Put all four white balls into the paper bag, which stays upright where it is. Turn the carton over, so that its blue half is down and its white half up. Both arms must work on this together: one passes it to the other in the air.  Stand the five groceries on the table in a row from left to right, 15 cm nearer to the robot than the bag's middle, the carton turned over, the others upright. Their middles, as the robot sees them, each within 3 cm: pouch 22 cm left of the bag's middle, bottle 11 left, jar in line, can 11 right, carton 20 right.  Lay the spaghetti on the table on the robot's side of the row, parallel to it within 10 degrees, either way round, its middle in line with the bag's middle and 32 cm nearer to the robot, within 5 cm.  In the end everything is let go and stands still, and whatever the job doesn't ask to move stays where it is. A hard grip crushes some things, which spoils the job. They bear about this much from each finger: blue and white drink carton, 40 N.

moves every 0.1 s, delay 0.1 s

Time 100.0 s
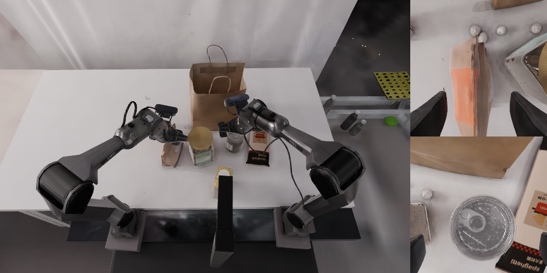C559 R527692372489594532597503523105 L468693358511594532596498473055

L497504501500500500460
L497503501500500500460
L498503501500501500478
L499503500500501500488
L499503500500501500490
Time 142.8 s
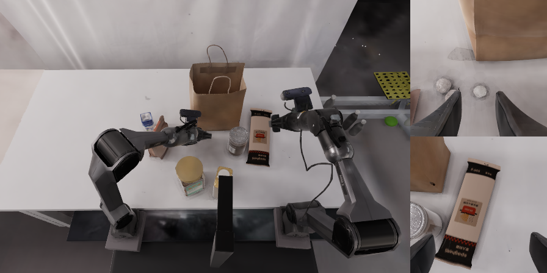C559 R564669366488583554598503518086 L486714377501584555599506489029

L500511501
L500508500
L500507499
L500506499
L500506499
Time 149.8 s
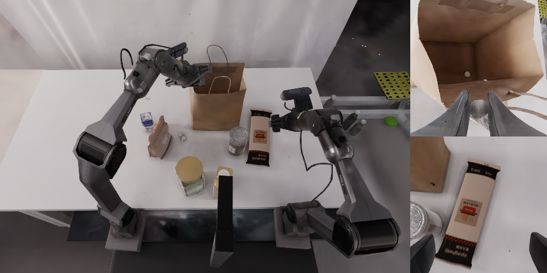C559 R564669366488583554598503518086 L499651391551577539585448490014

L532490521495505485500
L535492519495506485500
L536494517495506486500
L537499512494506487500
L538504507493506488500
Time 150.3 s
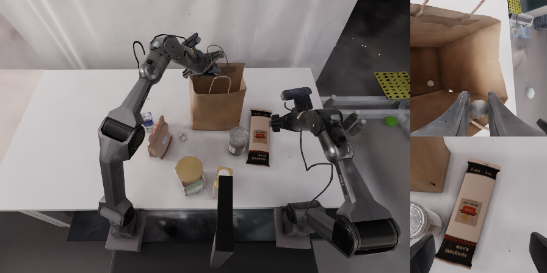C559 R564669366488583554598503518086 L513650401567568530573432491014

L529503502495505491500
L525512493494506495500
L523519487492507498500
L518514488494506498500
L512522491494504502500
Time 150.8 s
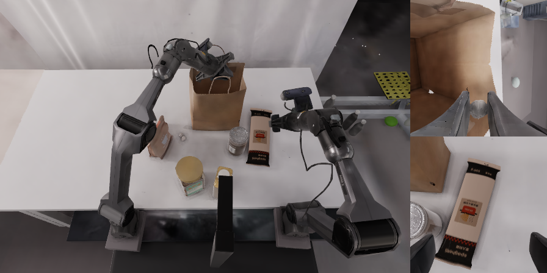C559 R564669366488583554598503518086 L523657401573566519568426494014

L506528494494502505500
L503531495494501506500
L501537496494501508500
L501540497494500510500
L501542498494499510500
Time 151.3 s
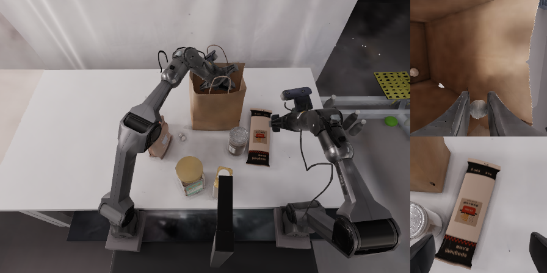C559 R564669366488583554598503518086 L525670400568572512573432499014

L500528498496500507500
L500526498496500506500
L500523498497500506500
L501524498497500506500
L501518498497500505500
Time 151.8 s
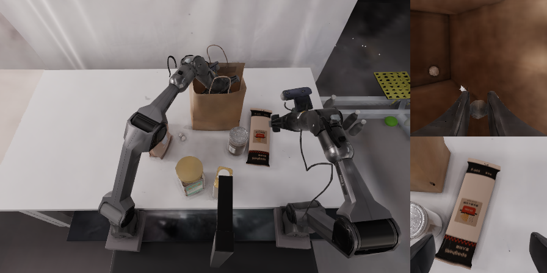C559 R564669366488583554598503518086 L525684399559580508580441504014

L501515498498500504500
L500511498498500503500
L501507498499500503500
L501506498
L501505499499500502500
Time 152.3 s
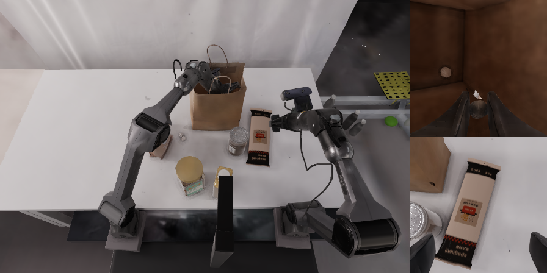C559 R564669366488583554598503518086 L525692399553584506584446507014

L501504499
L501504499499500502500
L501504499
L502501499
L502497498
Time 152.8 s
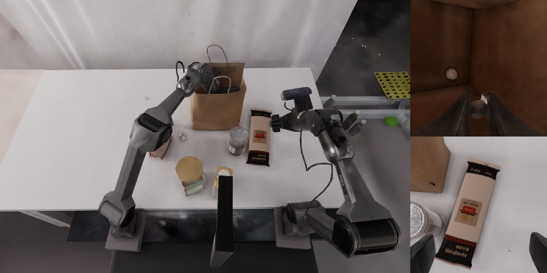C559 R564669366488583554598503518086 L525696399550586505586449509014

L502495499501501500516
L501495499501501499516
L501494499501501499508
L501494499
L501494499
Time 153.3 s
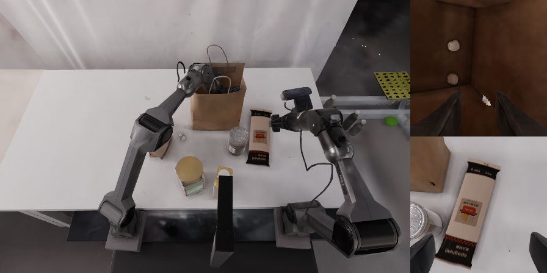C559 R564669366488583554598503518086 L525697399550587505586450509029

L501494499
L501494499
L501494499
L501494499
L501494499
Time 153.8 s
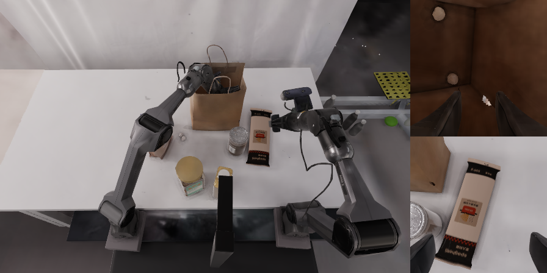C559 R564669366488583554598503518086 L525697399550587505586450509029

L501495499
L501496499
L501498500
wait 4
L501488500501501497500
L501478500502502495500
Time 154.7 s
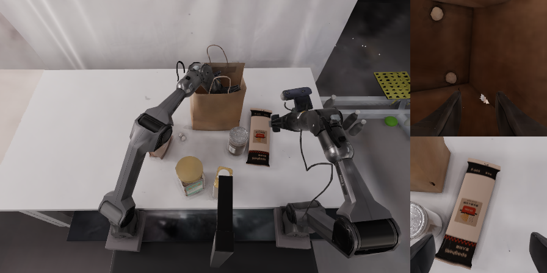C559 R564669366488583554598503518086 L525695399551586505586449508029

L500459500505502490500
L499443500507503487500
L497433501508502484500
L497430502509502483500
L497433502509501484500
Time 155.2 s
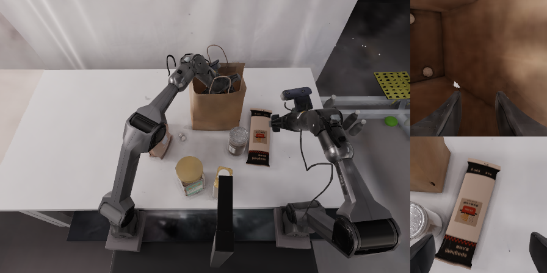C559 R564669366488583554598503518086 L526677398564577509577436501029

L497437503510501486500
L490444507510497490500
L482450510509494493500
L470462506507490499500
L462471501505488503500
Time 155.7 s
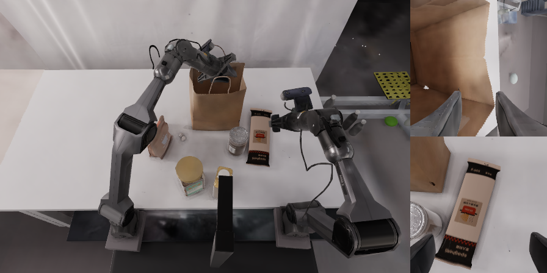C559 R564669366488583554598503518086 L523654400574564520566425494029

L470483499502490504500
L469494495501489506500
L465501490499488509500
L462503487499487510500
L460504485500487510500
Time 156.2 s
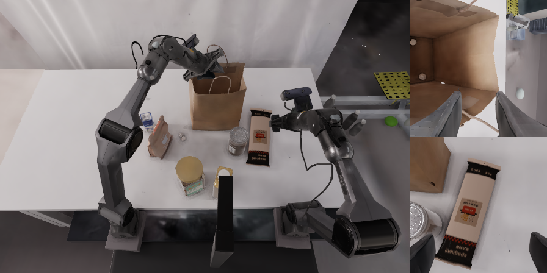C559 R564669366488583554598503518086 L511648396566569530572431501029

L460507483500486511500
L462509483500487511500
L463513483500487511500
L465517481500487512500
L469518482500488511500
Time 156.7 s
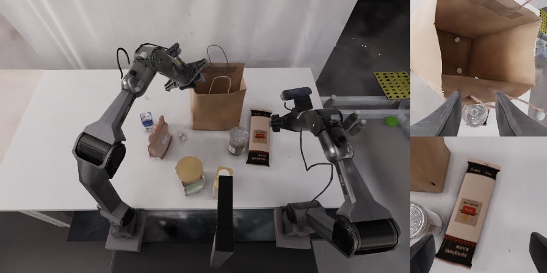C559 R564669366488583554598503518086 L495651388549578539581443514029

L473525484500488512500
L476530487500487512500
L480529490500489511500
L483533494500489512500
L487537496500489512500
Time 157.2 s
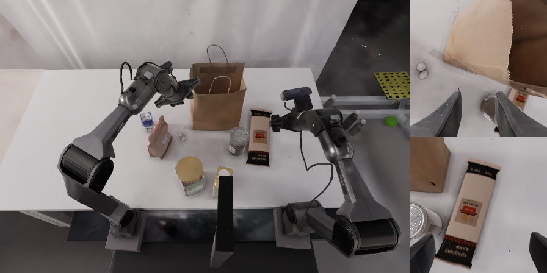C559 R564669366488583554598503518086 L486663381529586543586458527029

L489539497500489512500
L490541498500489511500
L492543499499490511500
L493545500499490512500
L494546500499490512500
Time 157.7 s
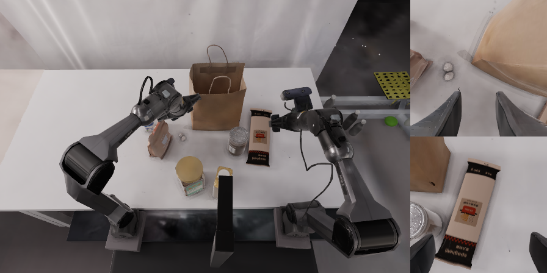C559 R564669366488583554598503518086 L481679379509589544588472540029

L494546499499490512500
L494546499500490512500
L494547499500491512500
L495545500500491512500
L496540500500492511500
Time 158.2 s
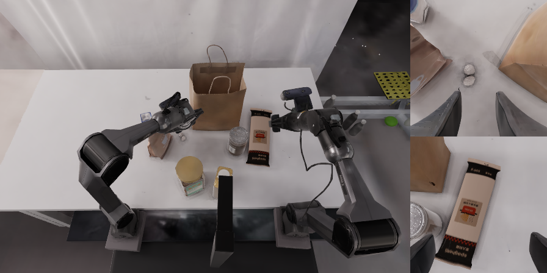C559 R564669366488583554598503518086 L479697378488590542585488551029

L496534500500493509500
L496529500500494508500
L496524500500495507500
L496520500500497506500
L496517500500497506500
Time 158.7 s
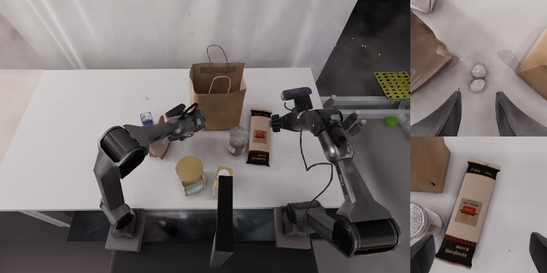C559 R564669366488583554598503518086 L479710378476589540581496558029

L496514500500498505500
L497513500500498505500
L497512500501498505500
L497512500501498505500
L496511500501498505500
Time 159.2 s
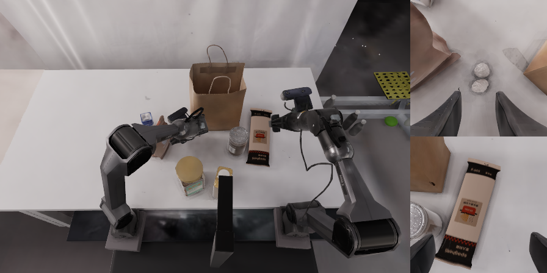C559 R564669366488583554598503518086 L479715378472588539580499560029

L496508500500498504500
L496505500500498504500
L496502500500499503500
L496501501501499503500
L497501501
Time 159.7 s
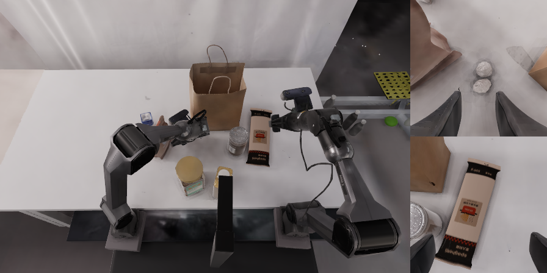C559 R564669366488583554598503518086 L478717377470587539580501561029

L497501501
L497501501
L496501501
L496501501
L497501501
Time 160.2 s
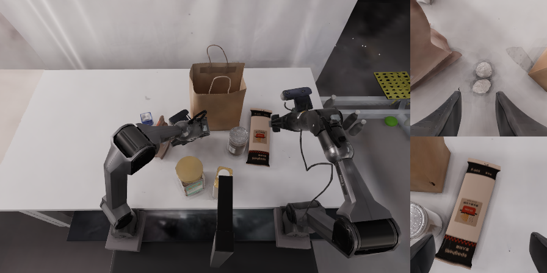C559 R564669366488583554598503518086 L478717377469587539579501561029

L497501501
L497501501
L498500501
L497501501
L497501501
L498500501
L498501501
L498501501
L498500501
L498500501
L498500501
L498500501
L498500501
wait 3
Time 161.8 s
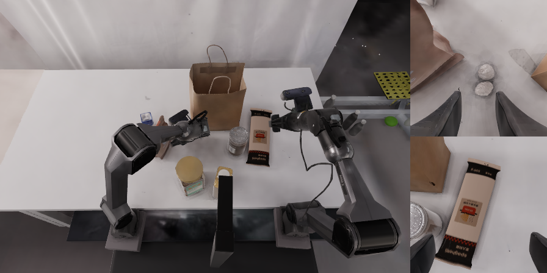C559 R564669366488583554598503518086 L477717378467586539579502561029

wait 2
L499508503
L498515507500500501500
L498521509
L499524510
L500522510
